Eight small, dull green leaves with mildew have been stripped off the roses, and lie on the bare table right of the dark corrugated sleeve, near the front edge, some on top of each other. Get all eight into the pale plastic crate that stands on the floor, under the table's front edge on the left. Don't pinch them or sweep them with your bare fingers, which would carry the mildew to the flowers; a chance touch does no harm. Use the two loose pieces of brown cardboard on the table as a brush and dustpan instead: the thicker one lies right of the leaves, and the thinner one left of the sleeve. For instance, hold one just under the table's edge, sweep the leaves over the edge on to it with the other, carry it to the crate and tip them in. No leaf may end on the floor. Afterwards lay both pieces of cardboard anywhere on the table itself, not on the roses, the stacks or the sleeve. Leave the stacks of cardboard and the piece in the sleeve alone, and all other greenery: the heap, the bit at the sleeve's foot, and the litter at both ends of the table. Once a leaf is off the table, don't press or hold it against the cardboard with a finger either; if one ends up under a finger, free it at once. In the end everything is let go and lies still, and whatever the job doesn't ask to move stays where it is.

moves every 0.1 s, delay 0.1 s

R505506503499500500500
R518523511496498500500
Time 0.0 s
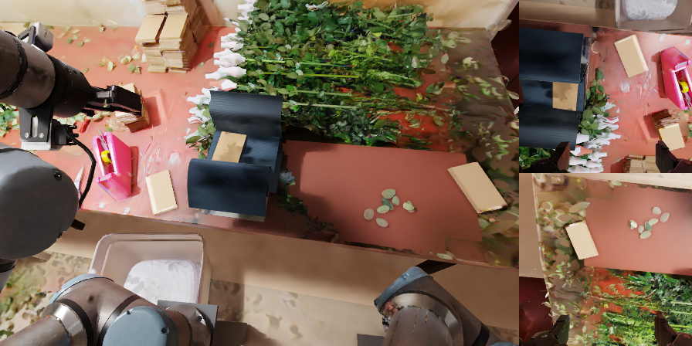C562 R601594321505588547400502508087 L419598337502588547400498508088

R537550522491496500500
R554583533486493499500
R566618540481490499500
R553601533484492499500
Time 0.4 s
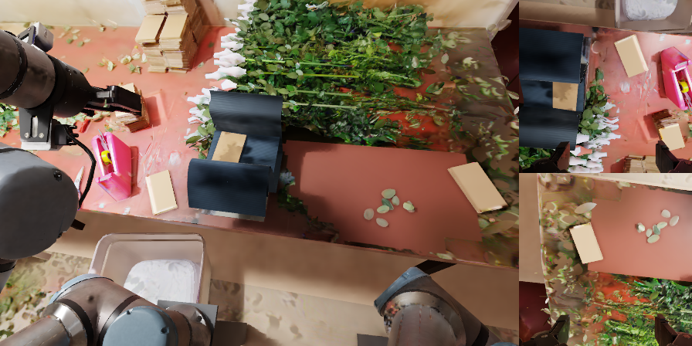C562 R609604326504591541400502505087 L419598337502588547400498508088

R552625531481490499500
R535594521486492500500
R534619518483490500500
R529638513480488500500
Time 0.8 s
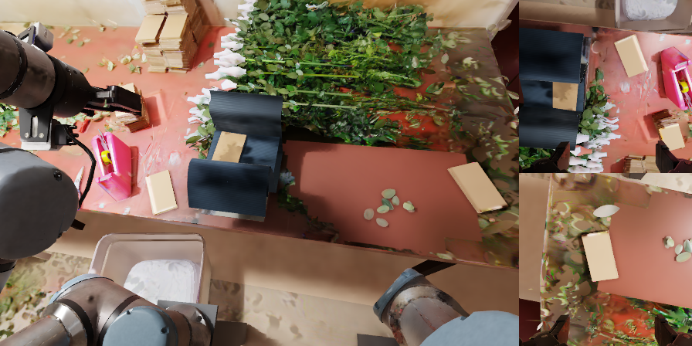C562 R622634334502596527400503496087 L419598337502588547400498508088

R521615508484490500500
R515626502482488500500
R508625494482488500500
R502619490483488500500
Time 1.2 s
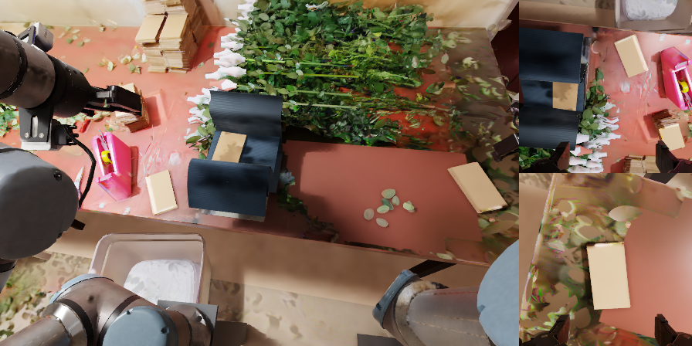C562 R627661336500599514401502487087 L419598337502588547400498508088

R499597488486490500500
R498567490490493500500
R498540493494496500500
R499521496497498500500
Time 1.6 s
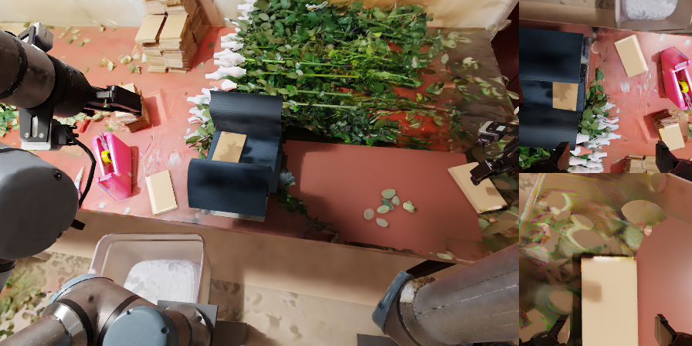C562 R628685334500600502402500479087 L419598337502588547400498508088

R499510498
R499504499
R500502500
hold
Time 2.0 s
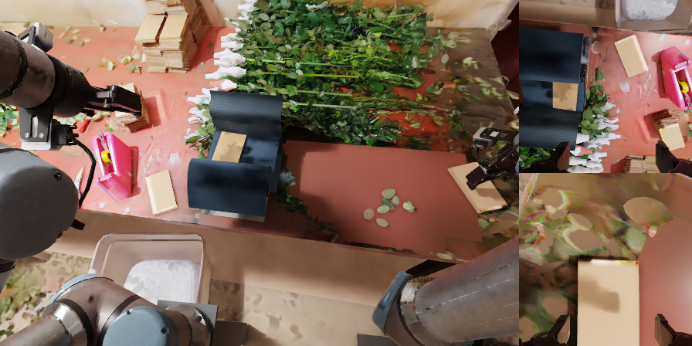C562 R628689333500600500402499478087 L419598337502588547400498508088

L500503502499500500500
L499512508495498501500
L498526518490496501500
L495543528484494502500
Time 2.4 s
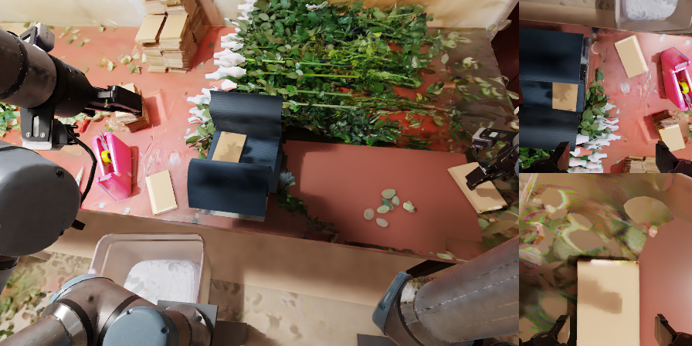C562 R628689333500600500403499478087 L419599338502589545400498507088

L491562538477491502500
L484581544471489502500
L477600547466487500500
L468617545463485499500
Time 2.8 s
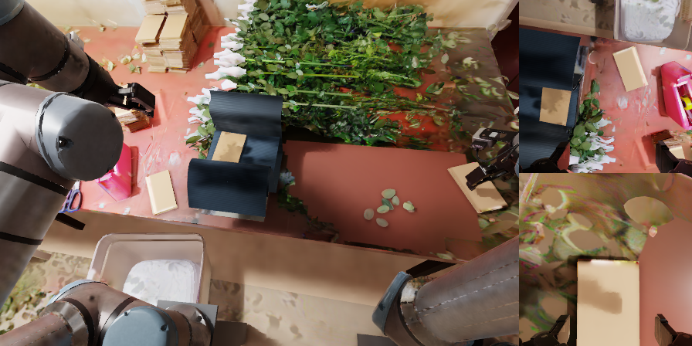C562 R628689333500600500403499478087 L417615347497597526400497500088

L473594533471487498500
L467603528469486497500
L462611521468485495500
L456623514466483493500
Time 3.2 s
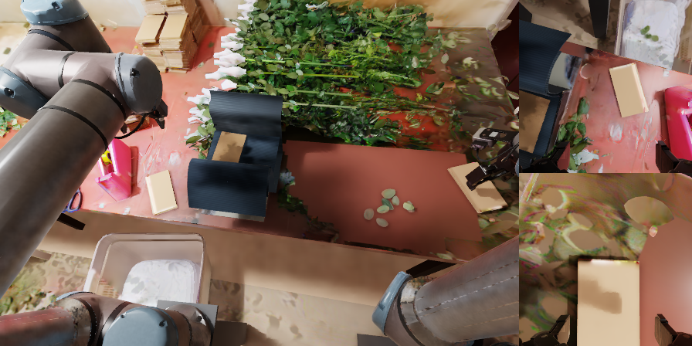C562 R628689333500600500403499478087 L409640356498600498401498489088

L464599509473486494500
L463602501473485493500
L464599495475485493500
L465597490476485493500
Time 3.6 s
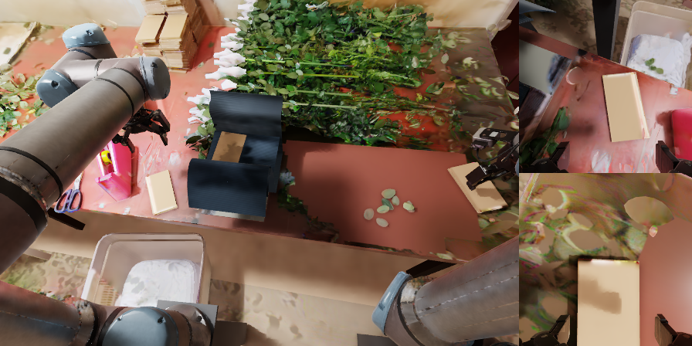C562 R628689333500600500403500478087 L400666358505597474403499477088

L468588488478487493500
L476568488483490494500
L484546491489493496500
L491527494494496498500
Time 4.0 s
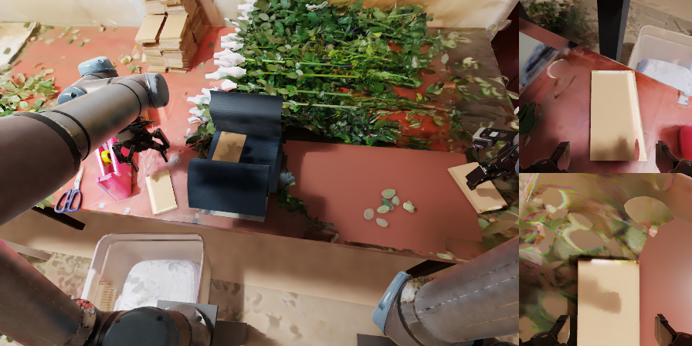C562 R628689334500600500403500478087 L394684355513591460405500468088

L495514497497498499500
L497507499
L498503501
L499501501
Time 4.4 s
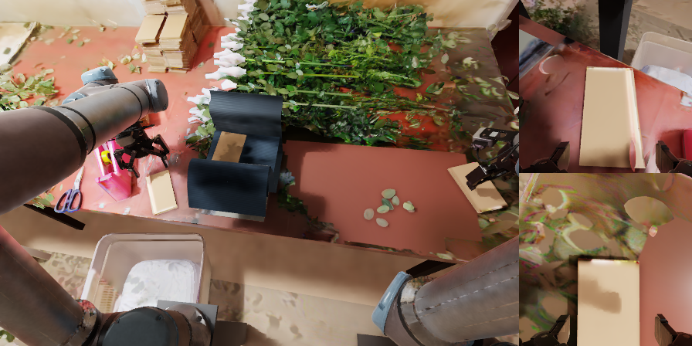C562 R628689334500600500403500478087 L392689354515589457406500465088

hold
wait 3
R500506501 L500504500
R501511502 L500508501
R501516503 L500512501
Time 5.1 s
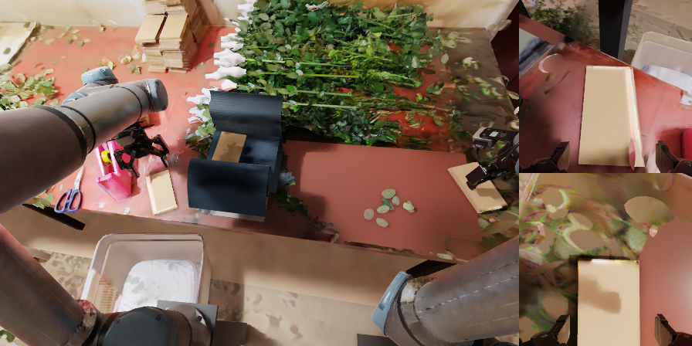C562 R628689334500600500402500478087 L392690354516589457406500465088

R501517502 L501512500
R500518502 L501514499
R500517501 L501515499
R499516500 L501515499
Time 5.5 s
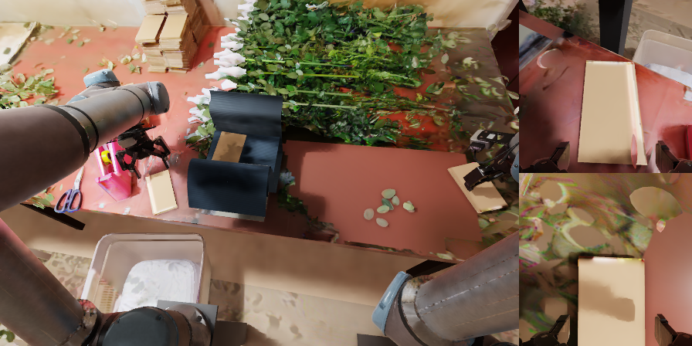C562 R628693334500600500402500478087 L392693355516589458406500465088

R499515500 L501514499
R499514499 L500513499
R499512499 L500511499
R499510499 L500509499
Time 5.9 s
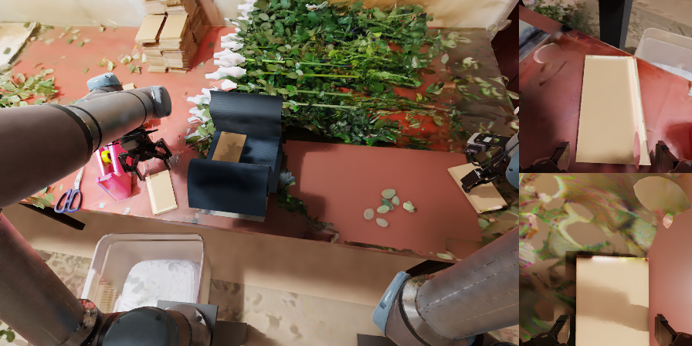C562 R628696334500600500402500478087 L392696355516589458406500465088

R499508499 L501507498
R499506500 L501506498
R499505500500500500460 L501504498500500500460
R499503500500500500460 L501503498500500500460
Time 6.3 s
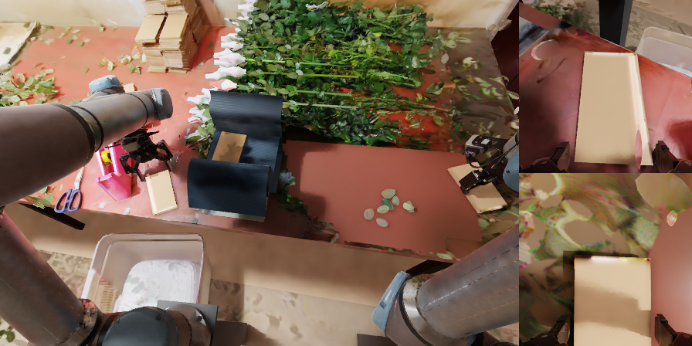C562 R628697334500600500402500478087 L392697355516589458406500465088

R499502500500500500460 L500502499500500500460
R499502499
R499502499500500500460 L500501499499500500460
R499502499499500500460 L500501499499500500460
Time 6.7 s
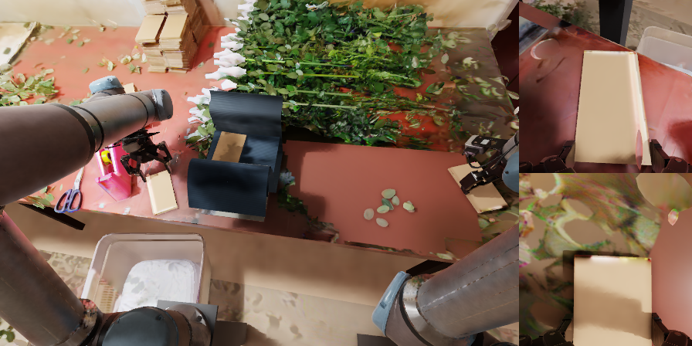C562 R628698335500600500402500478078 L392698355516589458406500465077

R499502499499500500460 L500501499499500500460
L500500499499500500460
hold
hold
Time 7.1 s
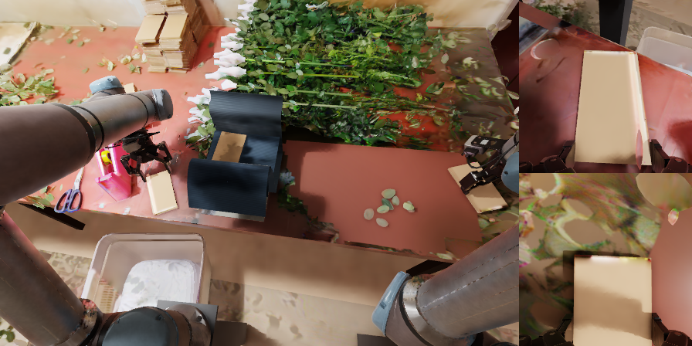C562 R628698335500600500402500478078 L392698355516589457406500465077

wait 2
R499495499 L500494499
R499489499 L500488499
R499483499 L500483499
R500479500 L500478501
R501481502 L500481502
R501486501 L500486501
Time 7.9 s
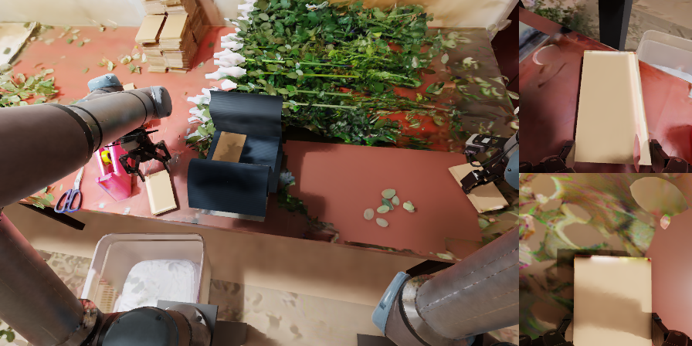C562 R628695334500600499402500478078 L392694354516589456406500465077

R501491501 L500491501
R501494501 L500494501
R501496501 L500496502
R501497501 L500497502
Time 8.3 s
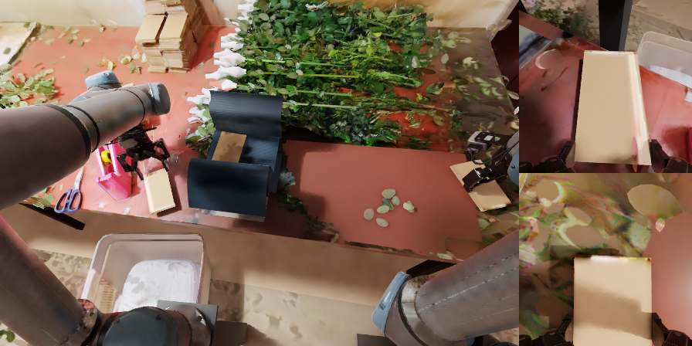C562 R628693334500600499402500478078 L392693354516589456406500465077

R501497501 L500497502
R501498501 L500498501
hold
hold
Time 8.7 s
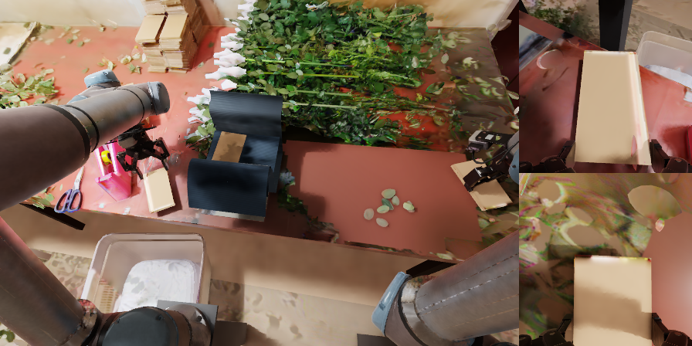C562 R628692334500600499402500478078 L392692354516589457406500465077

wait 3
L501489501500499500490
L505460502500494500490
L509419501501488500490
L514379496501483500490
L512394495501485500490
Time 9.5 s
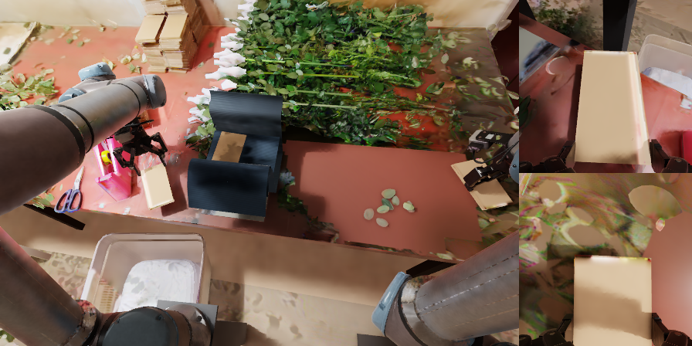C562 R628692334500600499402500478078 L394680355518589458408500460077

L514379485500483500490
L514381478500483500490
L513395476500485499490
L510423481500489499490
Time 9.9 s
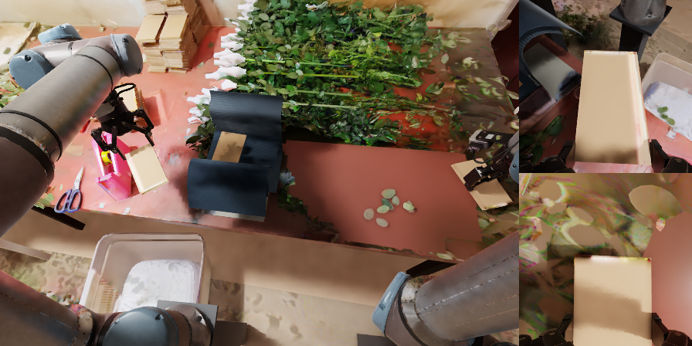C562 R628692334500600500402500478078 L397655353523589461414500449077

L506452486500493499490
L503474492500496500490
L501487496
L500494498
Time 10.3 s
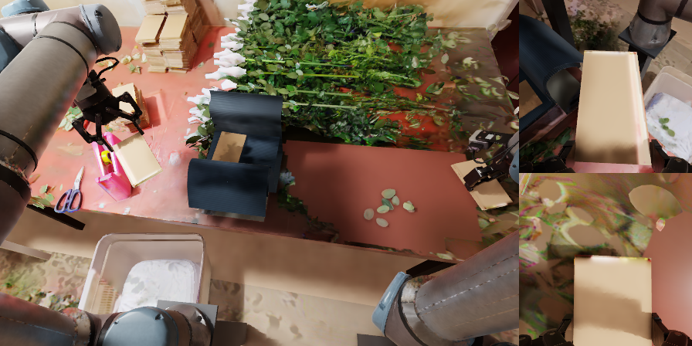C562 R628692334500600499402500478078 L399640349526589463418500443077

L500497499
hold
hold
hold
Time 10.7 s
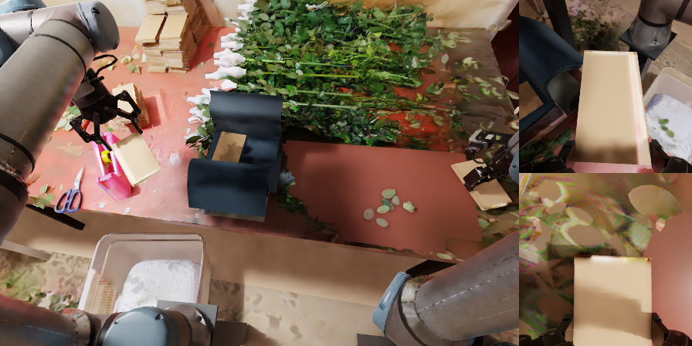C562 R628692334500600499402500478078 L399639348526589463418500442077

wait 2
L502501500
L511500499
L523499497501500502490
L540498492501499503490
L556496487502499505490
L570496481503498505490
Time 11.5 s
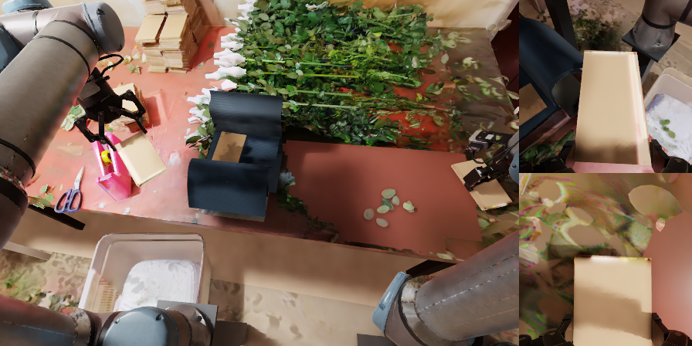C562 R628692334500600499402500478078 L405639348525590464419499442077

L582496473504498506490
L591497463505497506490
L598499453506497505490
L600502442506497505490
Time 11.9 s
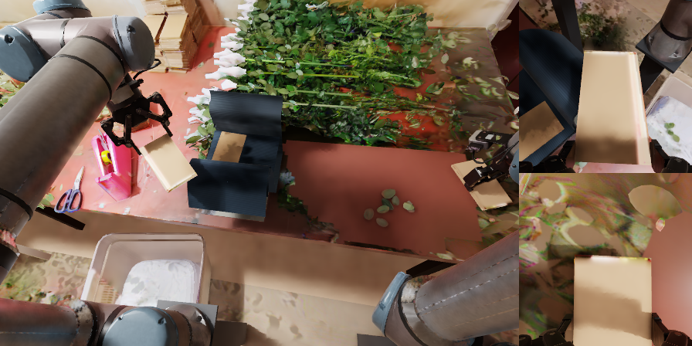C562 R628692334500600499402500478078 L425637341521592468420497440077

L600506432506496503490
L596510422506496502490
L590514414505496501490
L581519407504496499490
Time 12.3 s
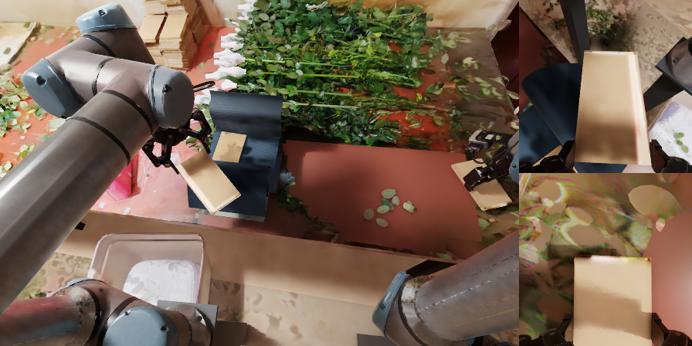C562 R628692334500600499402500478078 L447638328519594473422498437077

L571523403503496498490
L560528400502496496490
L550531400500496495490
L540534402498496495490
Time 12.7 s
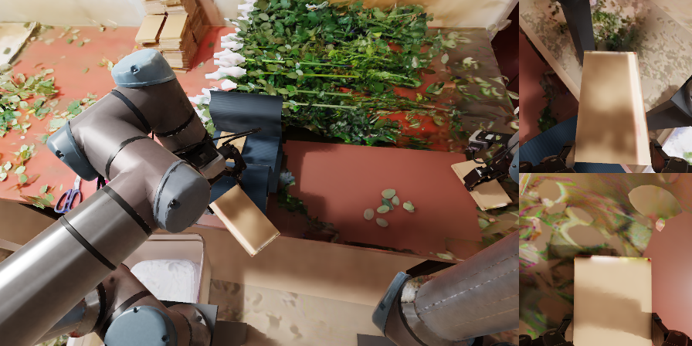C562 R628692334500600499402500478078 L467644302522595477425501434077

L530537406497497495490
L522538412495497495490
L515539419494498495490
L509538426493498495490
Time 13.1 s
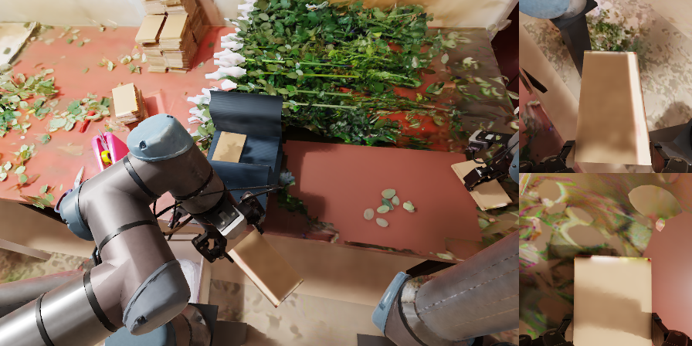C562 R628692334500600499402500478078 L475652280527593475427503432077

L505536435493499496490
L502533444493499497490
L500529453494500498490
L499524463494500498490
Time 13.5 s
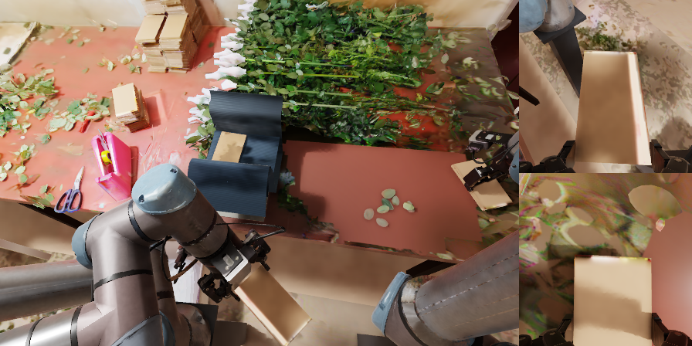C562 R628692334500600499402500478078 L476660265530591470428502431077

L499518474496500499490
L499512483
L499508490
L499504495
